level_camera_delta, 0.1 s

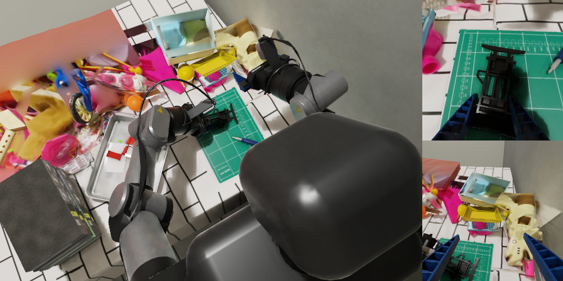R 115 779 456, -47 60 65, 81 0 58, 101. L -13 988 359, 60 73 33, 48 0 -88, 51. Camera 1004, 0 96 27, 100 0 0

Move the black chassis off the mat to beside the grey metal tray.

L500500500500500500458
